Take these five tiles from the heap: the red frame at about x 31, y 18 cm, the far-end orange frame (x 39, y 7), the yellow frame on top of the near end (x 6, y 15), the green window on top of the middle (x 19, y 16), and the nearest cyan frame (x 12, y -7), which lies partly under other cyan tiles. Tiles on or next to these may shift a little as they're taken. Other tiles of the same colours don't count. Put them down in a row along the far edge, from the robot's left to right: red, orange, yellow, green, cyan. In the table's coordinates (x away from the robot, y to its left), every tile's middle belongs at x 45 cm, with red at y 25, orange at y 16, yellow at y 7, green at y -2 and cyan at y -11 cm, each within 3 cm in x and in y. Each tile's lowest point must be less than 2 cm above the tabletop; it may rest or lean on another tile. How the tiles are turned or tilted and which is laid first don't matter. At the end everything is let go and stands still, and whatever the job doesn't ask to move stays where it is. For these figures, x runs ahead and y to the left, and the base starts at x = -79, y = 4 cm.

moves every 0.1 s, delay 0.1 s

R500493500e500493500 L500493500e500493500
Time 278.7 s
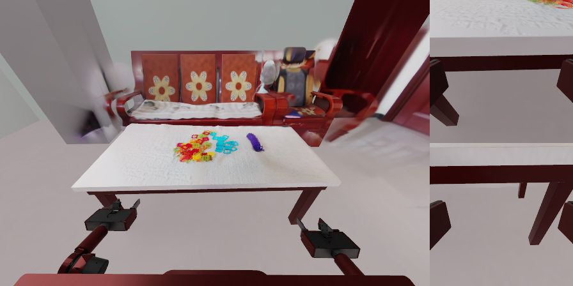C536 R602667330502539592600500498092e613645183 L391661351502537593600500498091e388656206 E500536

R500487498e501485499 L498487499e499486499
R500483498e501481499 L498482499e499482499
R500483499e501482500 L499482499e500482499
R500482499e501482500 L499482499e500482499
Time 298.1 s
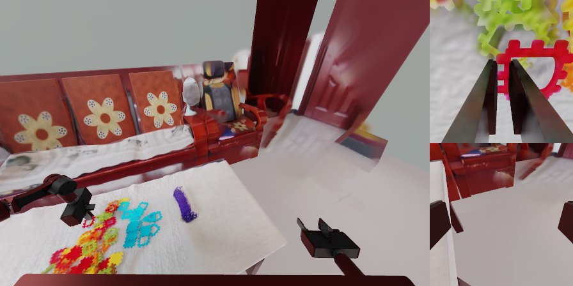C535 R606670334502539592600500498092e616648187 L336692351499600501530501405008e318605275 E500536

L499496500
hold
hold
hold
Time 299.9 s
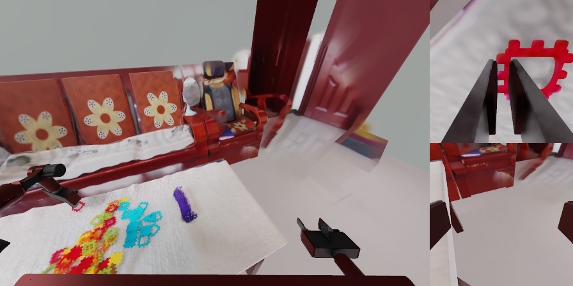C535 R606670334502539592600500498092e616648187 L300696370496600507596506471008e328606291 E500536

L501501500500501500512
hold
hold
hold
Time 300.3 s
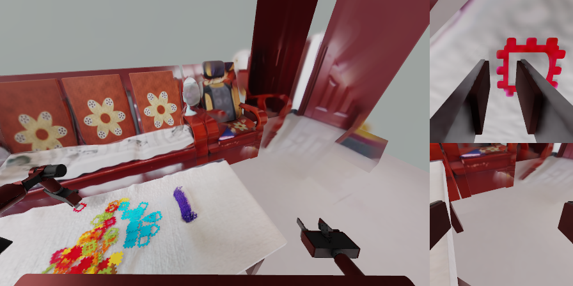C535 R606670334502539592600500498092e616648187 L300697370496600507595506471021e329606291 E500536

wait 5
L501487501500498500500
L503474501500497500500
L522467502500489500540
L537463502499481499540
L551476503498477498522
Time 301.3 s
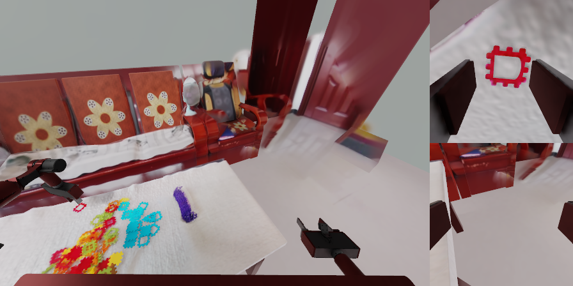C535 R606670334502539592600500498092e616648187 L307685371496600507599505484053e327606289 E500536

L563489504498473498505
L564499504498471498500
L562503504498470498500
L552506504498471498500
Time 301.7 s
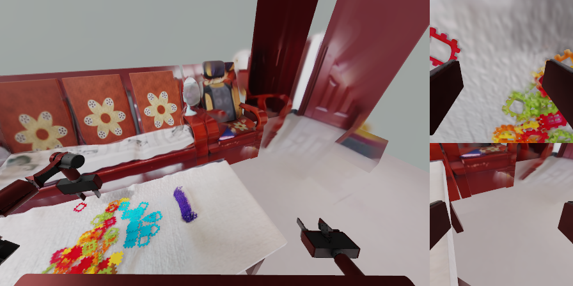C535 R606670334502539592600500498092e616648187 L332681373497600502596502527066e333612292 E500536

L544507504498473498500
L532507503499479498500
L522506502499483499500
L510503500499491499500
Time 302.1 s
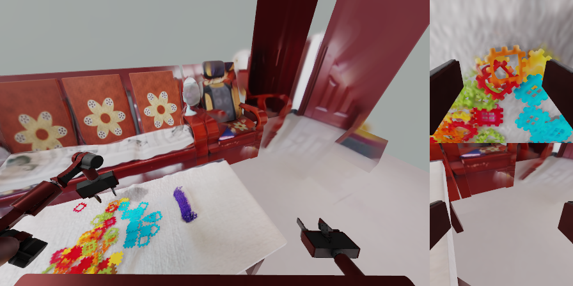C535 R606670334502539592600500498092e616648187 L350684374499600499580501561066e343620296 E500536

hold
hold
hold
hold
L496508495495499501460
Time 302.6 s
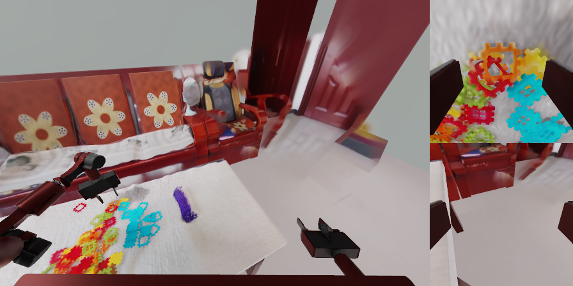C535 R606670334502539592600500498092e616648187 L351685374500600499577501564066e345621297 E500536

L493516489490498501460
L495517490487499501476
L497517492486499501489
L500512496490499501500
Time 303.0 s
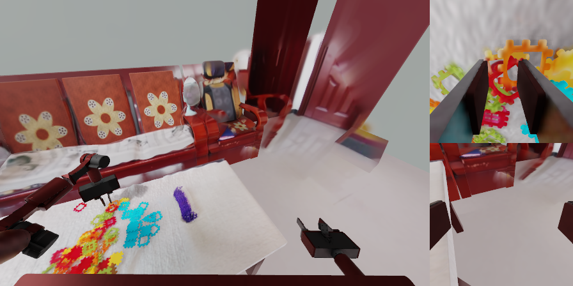C535 R606670334502539592600500498092e616648187 L348692369498599483575513565022e349619302 E500536

L501508498494499501500
L500504500
hold
hold
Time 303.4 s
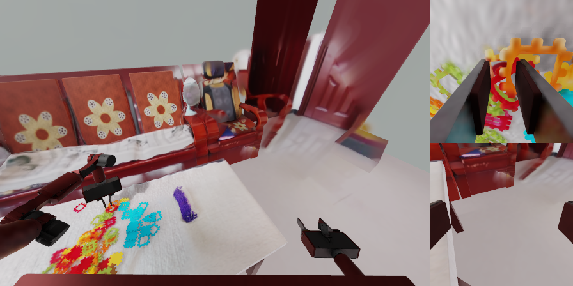C535 R606670334502539592600500498092e616648187 L348695368497597475574519564020e354616308 E500536

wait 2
L501500500
L502501501
L502502501
L502503500
L500503500
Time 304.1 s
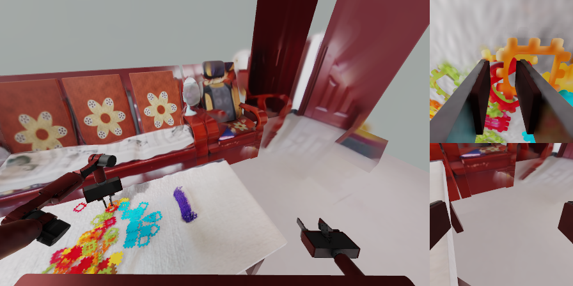C535 R606670334502539592600500498092e616648187 L348696369497597475574519564020e354616309 E500536

L500503499
L500503499
hold
hold
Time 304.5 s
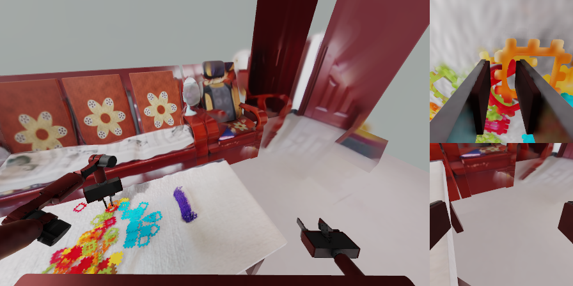C535 R606670334502539592600500498092e616648187 L348696369497597475574519564020e355616309 E500536

hold
L500499500
L500498499
L500498499
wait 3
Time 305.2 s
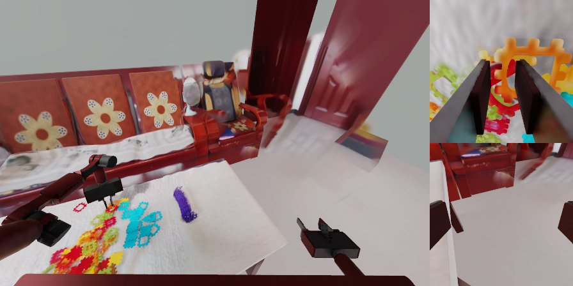C535 R606670334502539592600500498092e616648187 L349696369497597475575519564020e355616308 E500536

L500499500500500500481
L500499500500500500481
L500500500500500500492
L500500500500500500492
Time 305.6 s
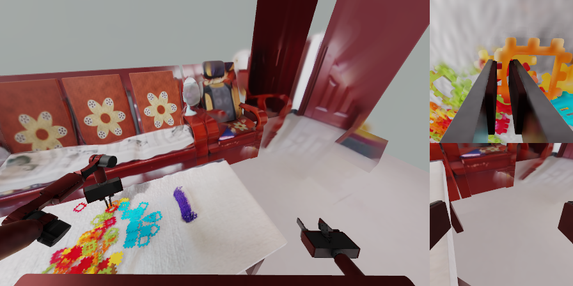C535 R606670334502539592600500498092e616648187 L349696369497597475575519564009e354616308 E500536

L500499500500500500492
L500493500
L500488500
L500478500
L500470500
L500482500
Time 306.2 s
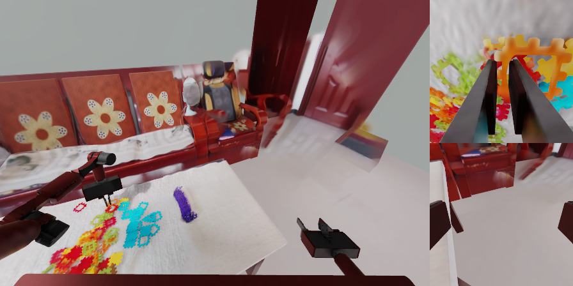C535 R606670334502539592600500498092e616648187 L350692368497597475575519564009e353616308 E500536

L499495501
hold
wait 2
L487498502504500500492
L474495505508500500492
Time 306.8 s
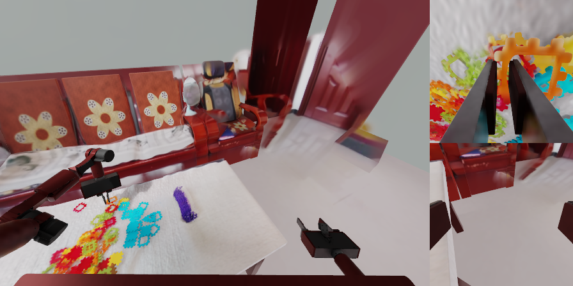C535 R606670334502539592600500498092e616648187 L349686369498597476575517564009e351615307 E500536

L461499507510499501492
L453504509512499501492
L458512507514500501492
L465518506514500501492
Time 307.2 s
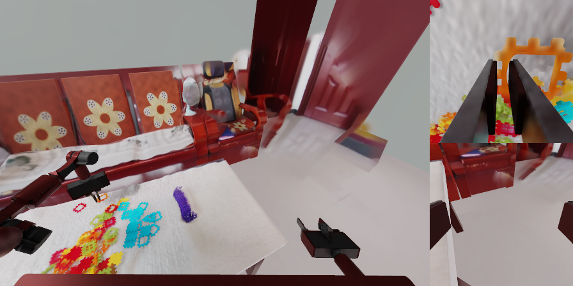C535 R606670334502539592600500498092e616648187 L332687373498600493574506567009e343616299 E500536

L478522502511499501492
L489522501509499501492
L495518499504500500492
L499513499
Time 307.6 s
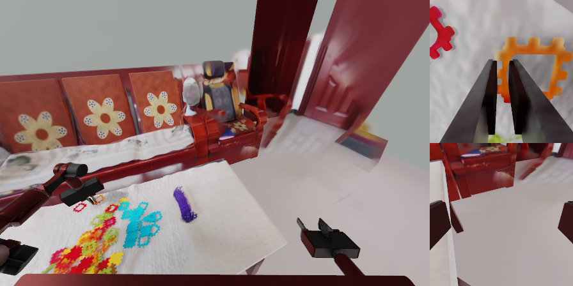C535 R606670334502539592600500498092e616648187 L324696374496600508574497567009e339621290 E500536

L500505501500500500514
L500500500500500501513
hold
hold
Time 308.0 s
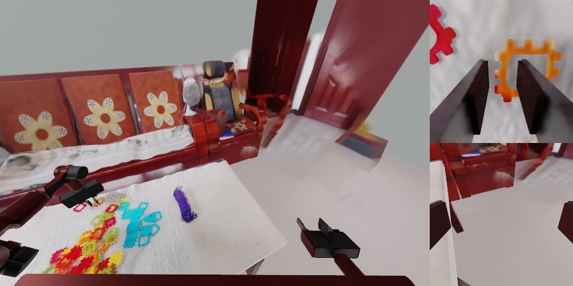C535 R606670334502539592600500498092e616648187 L323698374496600509574497568023e339622289 E500536

hold
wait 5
L501487499
L502475497
L510469479
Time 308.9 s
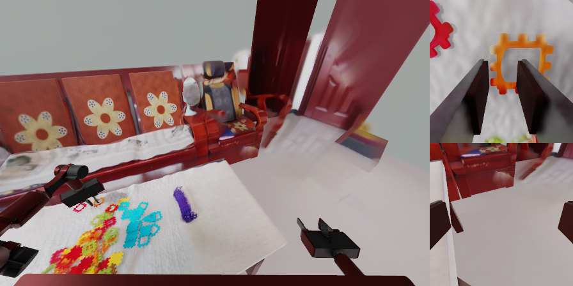C535 R606670334502539592600500498092e616648187 L325695374496600509574497567022e338622287 E500536

L518466462500499499500
L523477449498499499540
L527486442498499499540
L529493441498499499521
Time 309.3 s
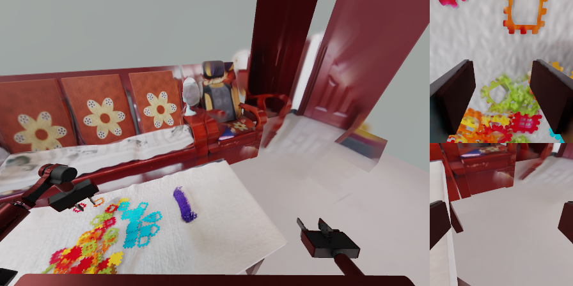C535 R606670334502539592600500498092e616648187 L333682357497600508573496569054e333626274 E500536

L530498439
L530500439498499499500
L529502438497498499500
L530503439497498499500
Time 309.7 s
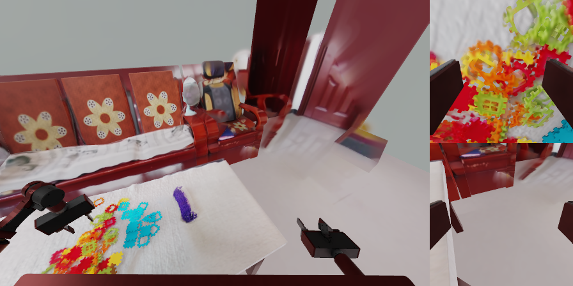C536 R607669334501539592600500499092e619647187 L347679329498600506570497571066e335633252 E500536

L530503440498498499500
L529504442498498499500
L528506444497498499500
L524506452
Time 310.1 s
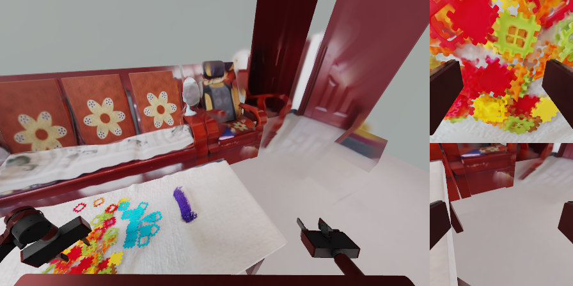C536 R607669334501539592600500499092e619647187 L358680307499600503568498573066e340639235 E500536

L519506461498499499500
L514505472
L510505480499499499500
L505502490
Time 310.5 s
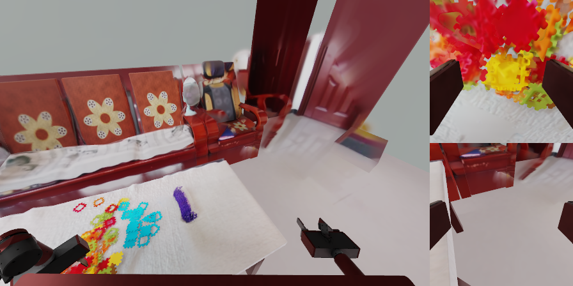C536 R607669334501539592600500499092e619647187 L367683289500600500567499574066e345642221 E500536

L501500498
hold
hold
hold
L509506507497500500460
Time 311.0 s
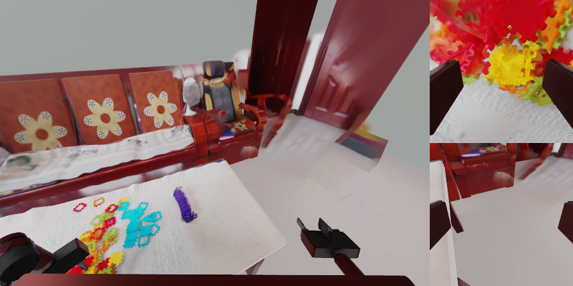C536 R607669334501539592600500499092e619647187 L368684287501600500567500575066e347643220 E500536

L517512514495499500460
L518515514494499499474
L515518512493499499487
L509516507495499499495
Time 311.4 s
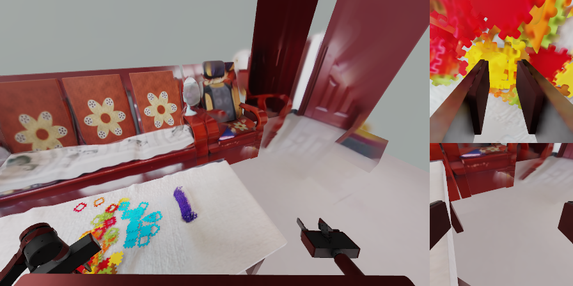C536 R607669334501539592600500499092e619647187 L374689292501600492566505575020e349646228 E500536

L504512502497500499500
L502506499
hold
hold
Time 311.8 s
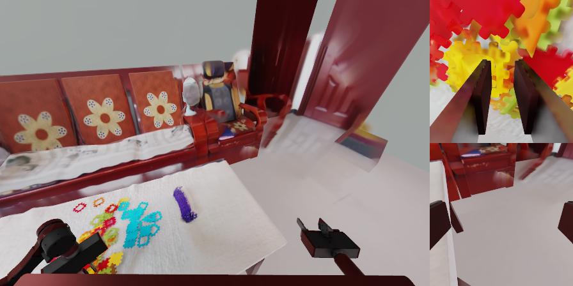C536 R607669334501539592600500499092e619647187 L375694293502599488565508575018e351647231 E500536

hold
L500500500
L500502500
L500502500
L500502499
L500503499
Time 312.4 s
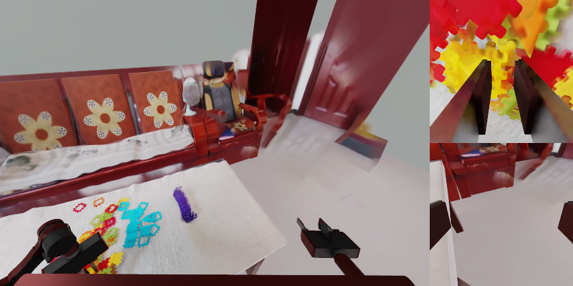C536 R607669334501539592600500499092e619647187 L376694293502599488565508575018e351647231 E500536

L500503499
L500502500
L500502500
hold
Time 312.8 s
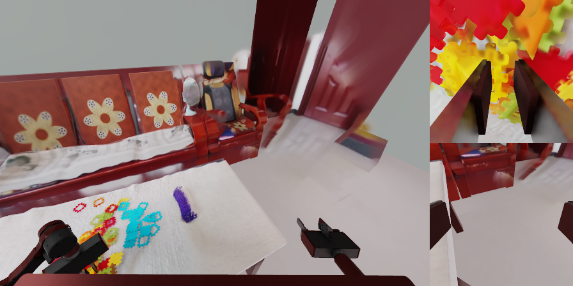C536 R607669334501539592600500499092e619647187 L376696293502599488565508575018e352648231 E500536

hold
hold
hold
L500500499500500500482
L500499500500500500482
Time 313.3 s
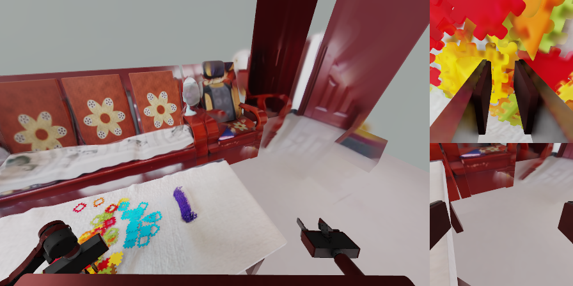C536 R607669334501539592600500499092e619647187 L376696293502599488565508575014e352648230 E500536

L500499500500500500491
L500500500500500500491
L500500500500500500491
L500493500
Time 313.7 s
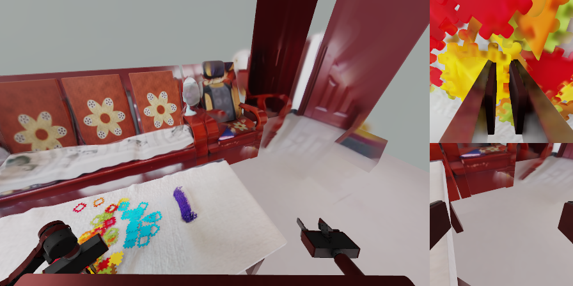C536 R607669334501539592600500499092e619647187 L376696293502599488565508575010e352648230 E500536

L500487500
L500478500
L500470500
L500482501
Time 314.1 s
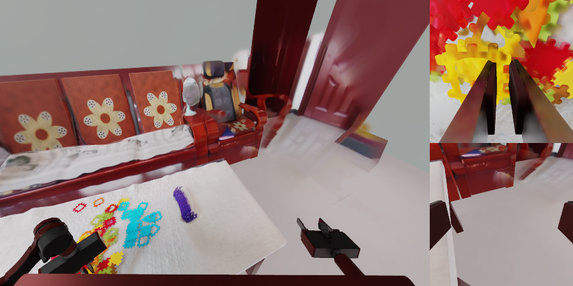C536 R607669334501539592600500499092e619647187 L376691292502599487565508575009e352648232 E500536

L500495501
hold
hold
L496495514
L492491529502500500491
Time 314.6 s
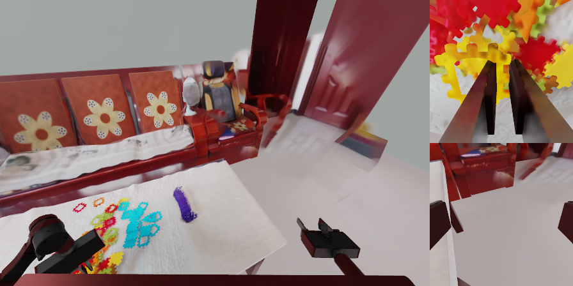C536 R607669334501539592600500499092e619647187 L376686293503599488565508575010e351647237 E500536

L489490545503500501491
L486491555503500501491
L485492561504500501491
L485494561504499501491
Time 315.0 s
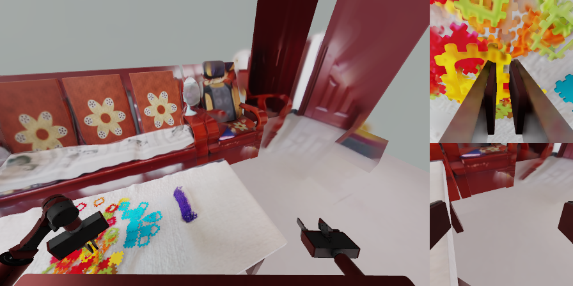C536 R607669334501539592600500499092e619647187 L371683313502600491565506576010e350645252 E500536

L486496560504500501491
L486496561505500501491
L485499560504500501491
L485500560504500501491
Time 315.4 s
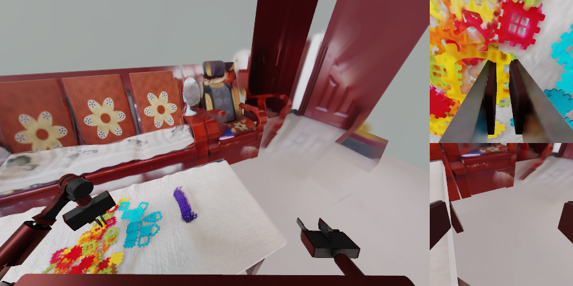C536 R607669334501539592600500499092e619647187 L365682338500600497565502576010e350639270 E500536

L486501560504499501491
L484503560504499501491
L486505558504500501491
L487508558504500501491
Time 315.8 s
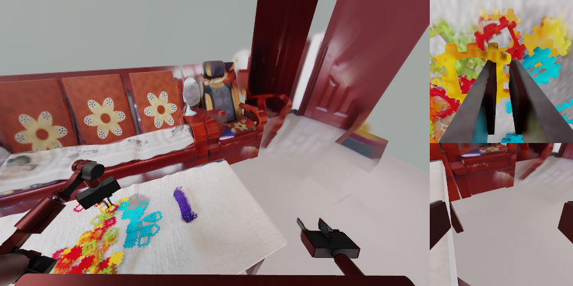C536 R607669334501539592600500499092e619647187 L357684364498600502565500576010e352631286 E500536

L488511551
L490513544503500500491
L492517531
L496517521
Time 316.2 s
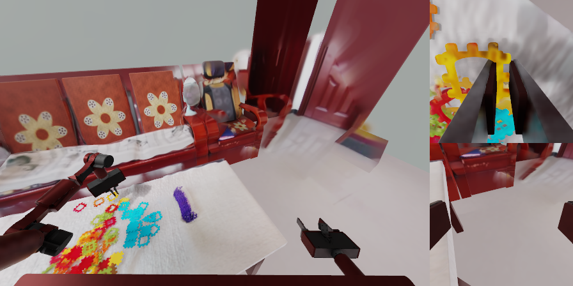C536 R607669333501539592600500499092e619647187 L352690383498600506564497576010e358622300 E500536

L498515511
L499512503
L500505502500500500514
L500500501500500500512
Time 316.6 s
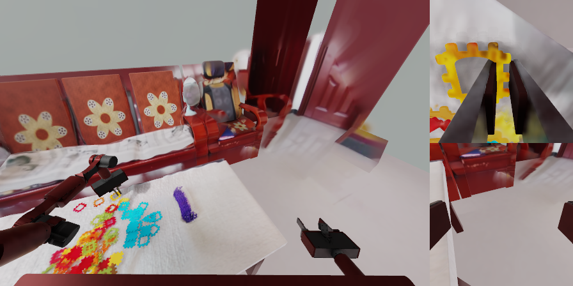C536 R607669333501539592600500499092e619647187 L351697387498600506564497577014e361620304 E500536

hold
hold
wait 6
L500489498
L500478497
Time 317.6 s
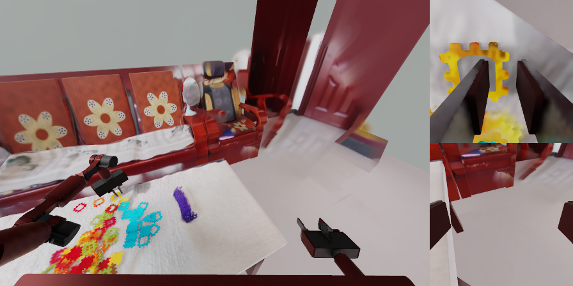C536 R607669333501539592600500499092e619647187 L351697388498600506564497577022e361620304 E500536

L500470481499502500500
L500464466499504500500
L501474452499506500540
L501488440498506500540
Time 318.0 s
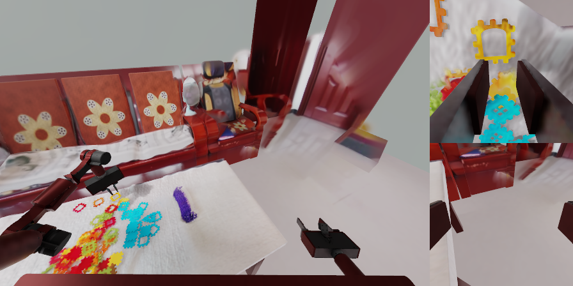C536 R607669333501539592600500499092e619647187 L353682378499600506568497573033e355624296 E500536

L502494439498507500521
L500499436498508500500
L501503435498509500500
L501503436498509500500
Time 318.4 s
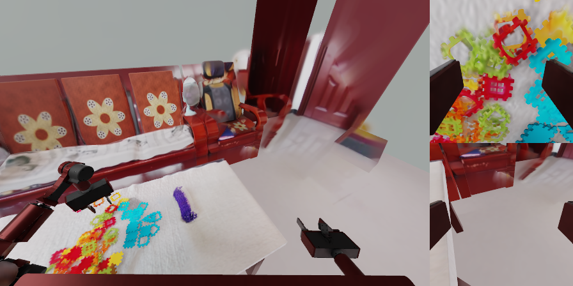C536 R607669334501539592600500499092e619647187 L354680352499600504576498565066e347633276 E500536

L501505440497508500500
L501506442497508500500
L501506451498507500500
L500507460498507500500
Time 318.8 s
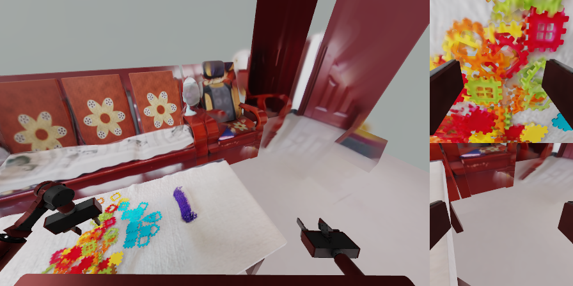C536 R607669334501539592600500499092e619647187 L354681330500600501583499556066e342638257 E500536

L500506472499506500500
L501506480499504500500
L501502490
L500500498
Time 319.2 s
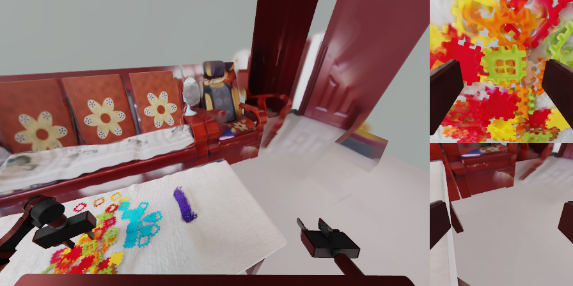C536 R607669334501539592600500499092e619647187 L355684316500600499588500548066e340639245 E500536

hold
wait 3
L499508503500497500494
L497515507500494500494
L498517506500491499500
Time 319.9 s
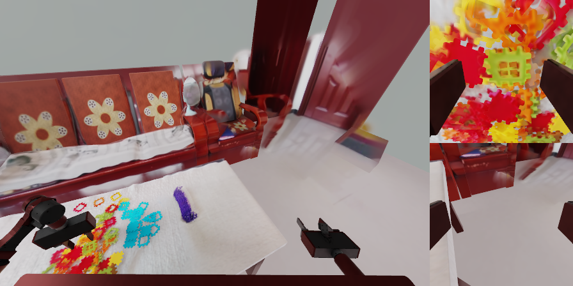C536 R607669334501539592600500499092e619647187 L353686317499600499586501550062e341639244 E500536

L500516504501490499500
L500513502501493500500
L500510500500496500500
L500504500
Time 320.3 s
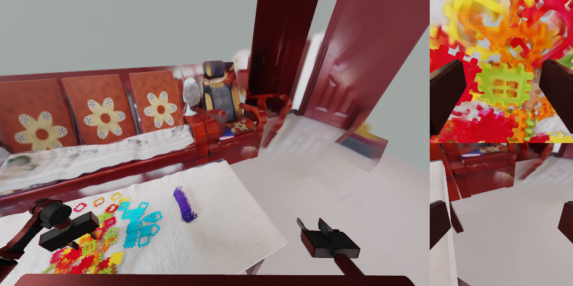C536 R607669334501539592600500499092e619647187 L353692319500600500580500560061e344642244 E500536

hold
hold
hold
L502501500
L503501499
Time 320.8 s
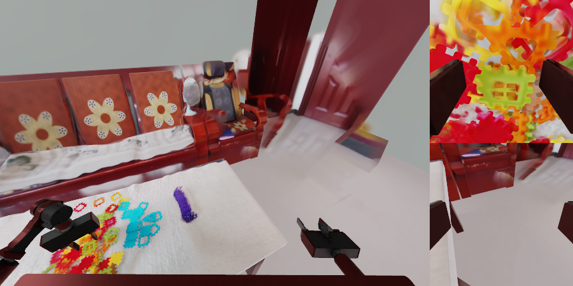C536 R607669334501539592600500499092e619647187 L353693319500600500579500561061e345642244 E500536

L503501499
hold
L500501500
L500502500
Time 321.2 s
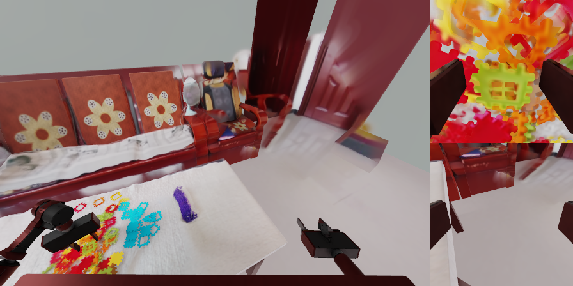C536 R607669334501539592600500499092e619647187 L354694319500600500579500561061e345642243 E500536

L500503500
L500503500
L500503500
L500502500
